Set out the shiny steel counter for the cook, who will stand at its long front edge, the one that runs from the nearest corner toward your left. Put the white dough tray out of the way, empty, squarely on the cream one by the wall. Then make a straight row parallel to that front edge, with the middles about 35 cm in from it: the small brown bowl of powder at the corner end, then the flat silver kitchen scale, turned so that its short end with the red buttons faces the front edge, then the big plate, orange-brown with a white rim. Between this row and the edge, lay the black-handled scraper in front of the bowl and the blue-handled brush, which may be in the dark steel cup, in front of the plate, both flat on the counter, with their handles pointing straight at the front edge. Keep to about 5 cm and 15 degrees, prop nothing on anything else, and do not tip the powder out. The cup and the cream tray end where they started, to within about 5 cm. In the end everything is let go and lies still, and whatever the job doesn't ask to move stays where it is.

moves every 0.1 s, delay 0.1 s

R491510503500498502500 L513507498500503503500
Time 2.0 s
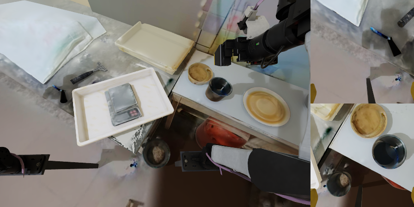C563 R565578328498588548600500504094 L344579322499589545600500503095

R481520505500497504500 L526513496500506506500
R474529507501496506500 L536518494500508509500
R469527509503495507500 L536515494502506510500
R469521512506495507500 L532514496504504511500
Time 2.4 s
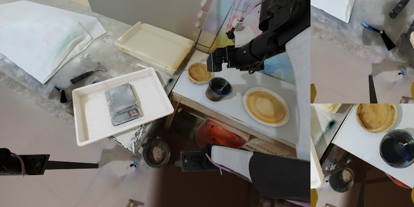C563 R561587328494590543600503507094 L354584320499590543599505491095

R469519514507496508460 L530515498504503511500
R468520514507496508460 L529516498504502511500
R468521514507496509467 L529515499504502511500
R467521515507496509487 L529515499504502511500
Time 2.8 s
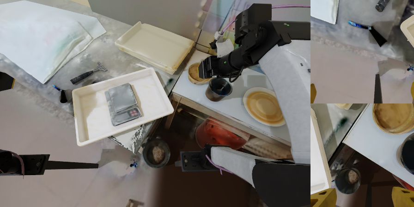C563 R552597330487589543599508512053 L368591318495590544597515479095

R467520515507496509493 L529514498505502511500
R467519515507495509500 L530516499504501511500
R467519515507495510500 L530518499503501511460
R467520516506495510500 L530519500503502511460
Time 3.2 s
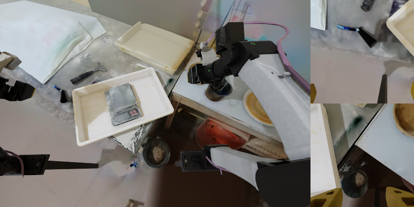C563 R543607333479588543597514518043 L381596316491588546592525470085

R466522516505495510500 L530519499504502511460
R465524516505495510500 L531519499504503512472
R465525516504495509500 L532519499504503512483
R465524515505495509500 L531519499504503512500
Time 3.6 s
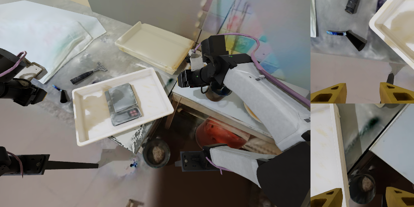C563 R534617335471585543595521523043 L393603314486587547585535462031

R464523516505495510500 L531517498504504511500
R465523515505495510500 L532515499505504511500
R465523516505495510500 L534512500505505510500
R469518514505496509500 L536511501505505510500
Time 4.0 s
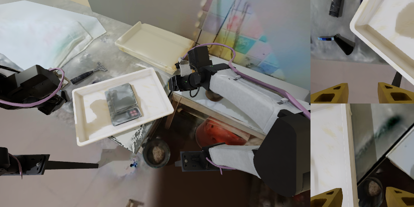C563 R524627338463583542592527528043 L405611311479585548577545454029

R473513513505496509500 L536510500505506510500
R477509511504497508500 L536511499505506510500
R483503509504497507500 L535512498505507511500
R487501505503498505500 L535512499505507511500
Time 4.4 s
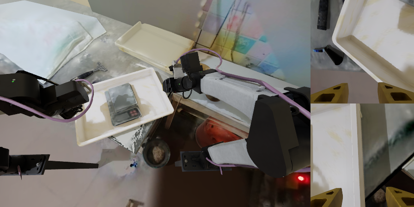C563 R518634341458580542590531531043 L419618310477583551568552448029

R491498503502498504500 L535512499505507511500
R493498501501499503500 L534512498504507512500
R494499500 L532512497504507513500
R494500499 L531513496504508514500
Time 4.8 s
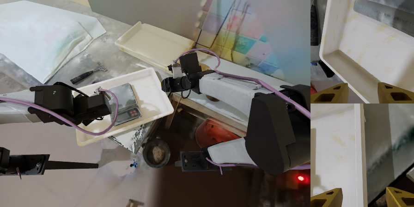C563 R517633342456578544589532532043 L433624308476580555558557443029

R495500499 L528513496504508515500
R497501499 L524511497503508514500
L519508498503507514500
L513505499503506513500
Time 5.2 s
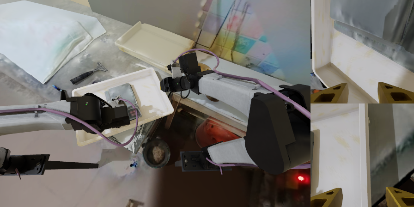C563 R515633342454577544588534533043 L446630306474577558549562439029

L508503499503505512500
L504503498503505512500
L502502499502504512500
L501502499502504511500
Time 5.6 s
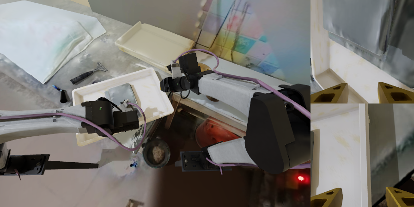C563 R515633342454577544588534533043 L452632306473575560543565438029

L501502500502504510500
L499501499502504510500
L501501499503504510500
L501502499503504509500
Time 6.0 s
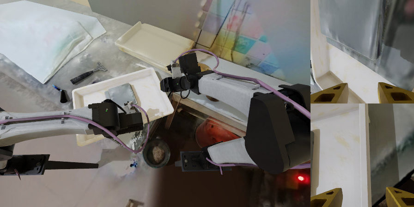C563 R515633342454577544588534533043 L454633305472575560540566437029

L498501499503503509500
L494500500502502509500
L494498501502502508500
L494498501502502507500
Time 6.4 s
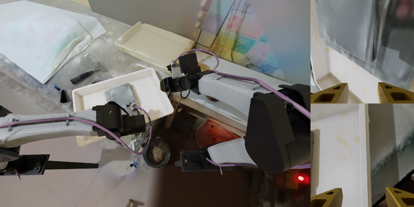C563 R515633342454577544588534533043 L456634305472574561538567436029

L493499501502501507500
L493499501502501507500
L494499501502501506500
L496500500502501504500
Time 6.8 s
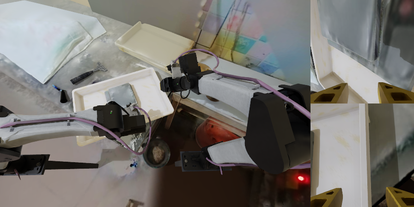C563 R515633342454577544588534533043 L455634305470573562535569436029

L498499500
hold
hold
hold
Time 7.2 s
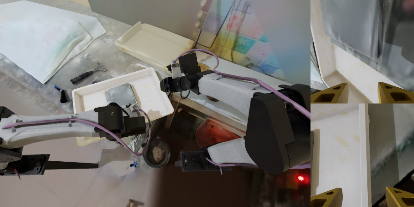C563 R515633342454577544588534533043 L454633305468571563533571437029

hold
L504509505
L508518509
L510522513
L512522514
L509512513
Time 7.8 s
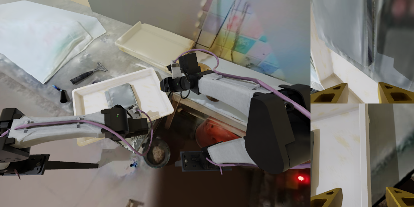C563 R515633342454577544588534533043 L455639306467570563530571437029

L509506514501499496500
L508504514501499496500
L508504512501500497500
L506506512
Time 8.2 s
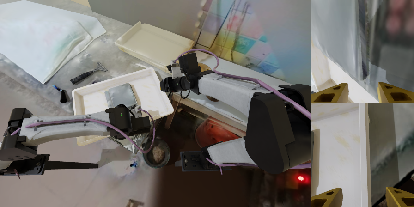C563 R515633342454577544588534533043 L457642308468570563531571437029

L505507512
L504504510
L504503510
L504503509500499497500
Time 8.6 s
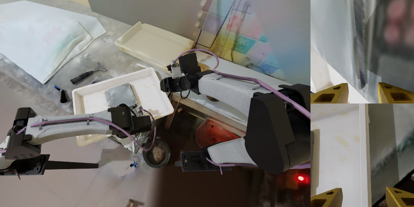C563 R515633342454577544588534533043 L458643310468570564530571436029

L505504509500499497500
L504504509
L504505510
L504505509
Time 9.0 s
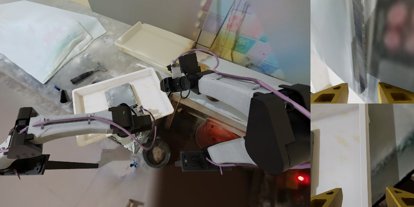C563 R515633342454577544588534533043 L459644310468570564530571436029

L505505509500499497500
L504506510500499497500
L504506509500498497500
L503506509500498497500
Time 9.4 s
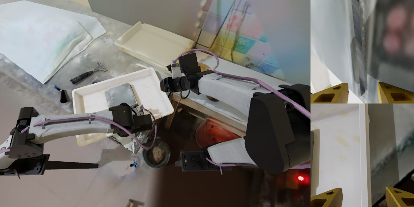C563 R515633342454577544588534533043 L459644311468570564529571436029

L503506509500498497500
L502506508500498497500
L502506508500498497500
L502506508500498497500
L502506508500498497500
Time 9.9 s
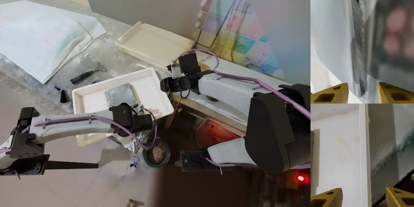C563 R515633342454577544588534533043 L459644311468570564529571436029

L502506507500498498500
L501505505
L500505503
L499505502
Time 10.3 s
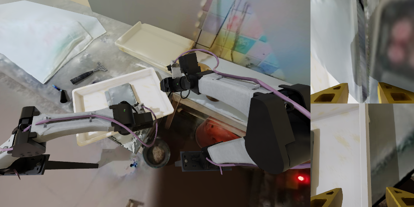C563 R515633342454577543588534533043 L460644312469571564531571437029

L498505502
L498503503
L498501503
L497499505
L497498506
L497498507
L497498506
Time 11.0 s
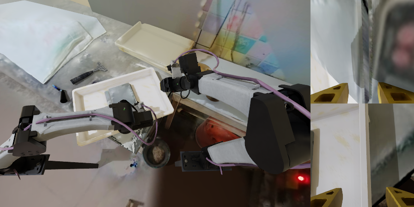C563 R515633342454577543588534533043 L460644314469571564532571437029

L498499505
L498499504
L498499504
L498500504
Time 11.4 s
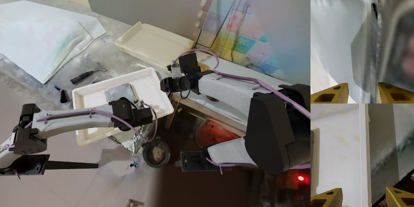C563 R515633342454577544588534533043 L460644316469571563533570437029

L498500505
L497501505
L497501504
L497501503
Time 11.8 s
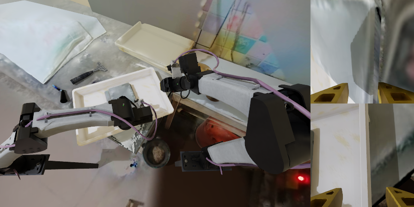C563 R515633342454577543588534533043 L460644317469571563533570437029

L497501502
L497501502
L497501502
L497501502
L497501502
L497501502
L499502501500500501490
L500503500500500501490
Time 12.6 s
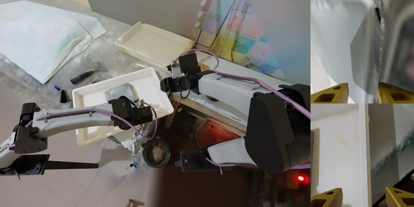C563 R515633342454577543588534533043 L460645317469571563532570436027

L500502500501500501476
L499500501501500501481
L499499501501500500486
L499499501501500500486
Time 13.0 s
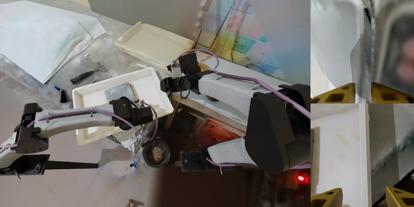C563 R515633342454577543588534533043 L460646317469571563532570436015

L499499501501500500486
L494492499503503502490
L489484497505507502490
L484477496506510503490
L481470494508513505490
L483463495510514505490
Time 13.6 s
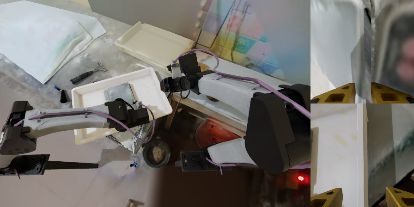C563 R515633342454577543588534533043 L458645316473570566530571436015

L485457495511514506490
L491457497511512505490
L497458499511509504490
L500458500510506503490
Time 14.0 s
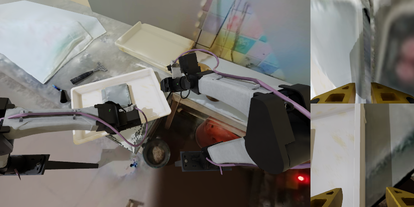C563 R515633342454577543588534533043 L453645315476569568522572434015

L500458500510505502490
L500459499510505501490
L500459499510505501490
L500460500510504500490
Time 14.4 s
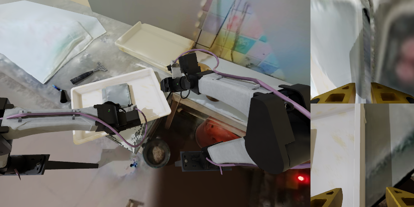C563 R515633342454577543588534533043 L452645315476568569518573434015

L502463502510502498490
L503469506509500496490
L502480507507499496490
L501491506505498498490
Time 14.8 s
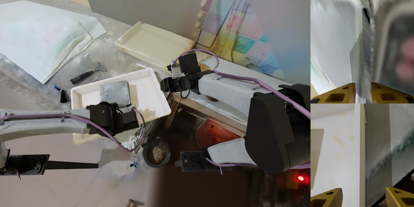C563 R515633342454577543588534533043 L452636314478564573515576437015

L502499504502498498490
L502501502
L503502502
L504502501
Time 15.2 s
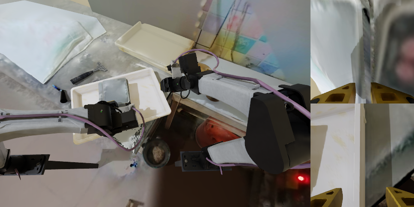C563 R515633342454577543588534533043 L452634315478562575516578440015

L503502501
L502504500
L500506499
L500506499
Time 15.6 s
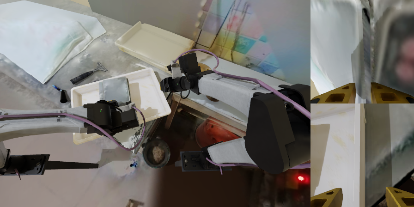C563 R515633342454577543588534533043 L453633315479562575518578440015

L500506499
L500506499
L500506499
L500505500
L500504500
L500503499
hold
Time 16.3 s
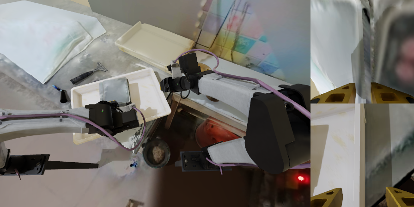C563 R515633342454577543588534533043 L453635315479562575517578440015

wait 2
R493509498500501500500 L491494504500502500490
R487519496500502500500 L482487509500504500490
R484523496 L471479513500506500490
R487521499502503500500 L465465518500506499490
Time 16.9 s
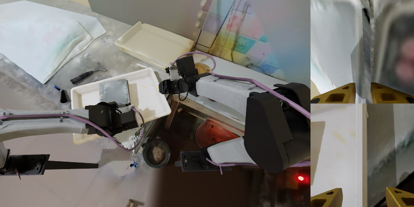C563 R513638340455579542588534532043 L450637315478562575514578439015

R490513505504504501500 L470457520501506495490
R491508508505503502500 L473461520501508494490
R492507509505503502500 L472471519501509495490
R494507508504502502500 L471480517500510497490
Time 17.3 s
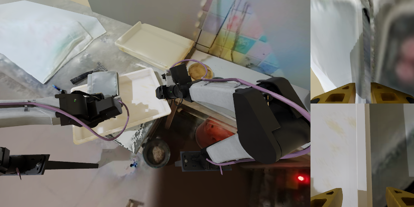C563 R510644338456580542589533530043 L437627322480561576511579439015

R494506506504501501500 L470488519499510496490
R494505506504501501500 L472490521500511495490
R494505505503501501500 L475490521500512493490
R496503505503501501500 L477489522501512492490
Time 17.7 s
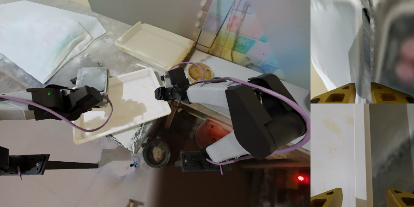C563 R509647338456579543589533530043 L422626327481563576504578437015

R497500505503501501500 L480488523502513491490
R498498505503500501500 L482487523503514490490
R498497504 L483487524504515489490
R498498504 L484486525504516489490
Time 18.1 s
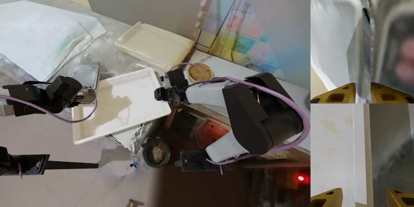C563 R508648339456579544590533530043 L408627333484565575499575434015

R498498503 L487484526505516488490
R498499503 L488482528506517488490
R499499502 L489480528508518488490
L491479528509519488490
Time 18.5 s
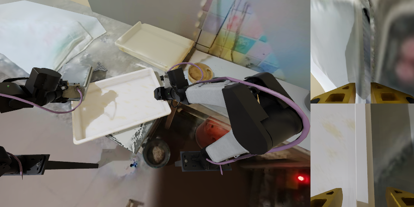C563 R508648339456578545589533530043 L394628339487568572496573431015

L491478529509519487490
L492476531510520487490
L493474532512521487490
L493472533513522487490
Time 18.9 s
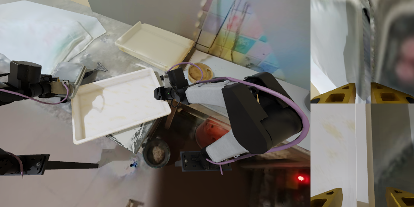C563 R508648340456577545589533530043 L380630344491571570493569428014

L494470533514523488490
L495468534515523488490
L495468536516524489490
L494467540517524489490
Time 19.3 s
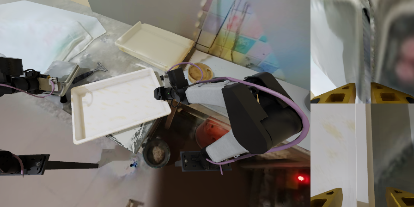C563 R508648340456577545589533530043 L367631348497574567491567426014

L495465543518524490490
L497463544519524490490
L502462542520524490490
L506463538520523491490
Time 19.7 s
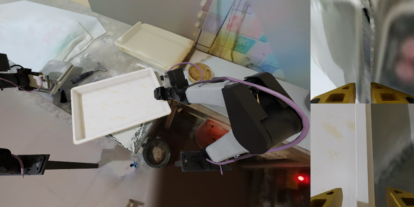C563 R508648340456577545589533530043 L355633354503576565488565425014

L510465534519522491490
L513466531519521491490
L515466530519519491490
L517467528519518491490
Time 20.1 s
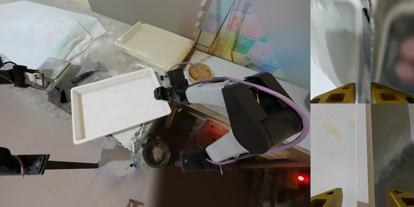C563 R508648340456577545589533530043 L350633358508575566484566426014

L517468527519517491490
L517468527519517491490
L515467528519516491490
L515466529520516492490
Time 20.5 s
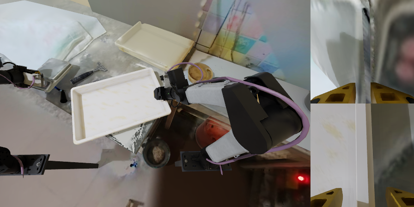C563 R508648340456577545589533530043 L348635358510576564483565426014

L517464528520516492490
L519463526520515492490
L521463525520515491490
L522463525520515491490
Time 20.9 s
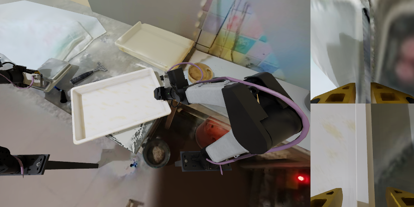C563 R508648340456577545589533530043 L347636359510576564482565426014

L521463525520514491490
L521463525520514491490
L520464524519513491490
L520468521517512492490
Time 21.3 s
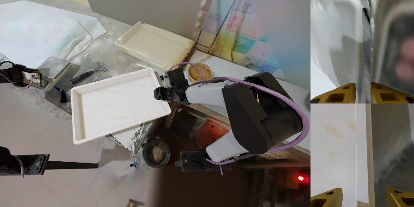C563 R508648340456577545589533530043 L347634361513573567481568429014

L519473516514511493490
L517479511511510493490
L515484507508508494490
L512488504505507495490
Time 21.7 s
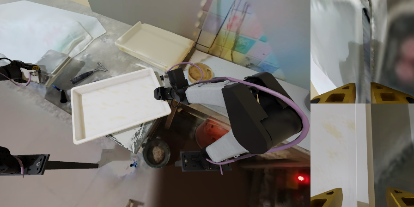C563 R508648340456577545589533530043 L349629365519566573479575437014

L509492502503505496490
L506494501502503497490
L504497500
L501498499
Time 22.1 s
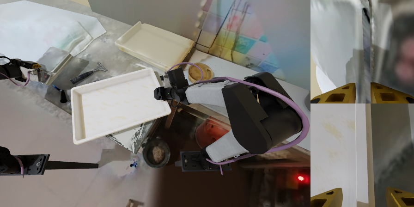C563 R508648339456578545589533530043 L352627366525563574479578441014

hold
hold
hold
R500500500500500500460
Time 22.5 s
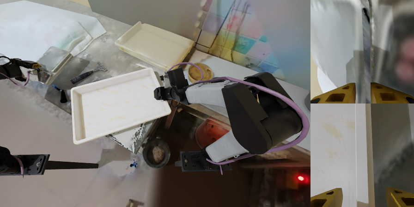C563 R508648339456578545589533530043 L352627366525562574479578441014

R500500500500500500460
R500500500500501500479
R501501500499501500481
R501501500499501501481
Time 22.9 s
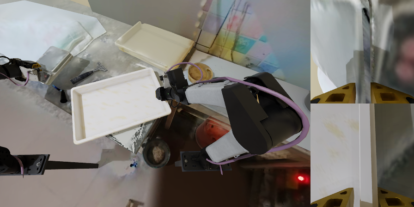C563 R508648339456577545589533531020 L352627366525562574479578441014

R501501500499501501481
R501491500 L500502499
R501481500 L500503499
R501470500 L500503499
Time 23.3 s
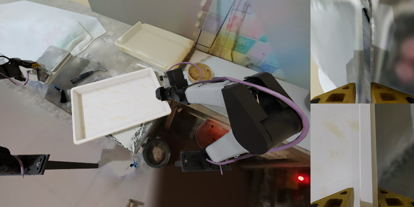C563 R508648339456578545589532532020 L352626366525562575480579442014

R500460499499502503490 L500503499
R497450501500501506490 L500503499
R493443505503501508490 L500503499
R490438508504500509490 L500503499
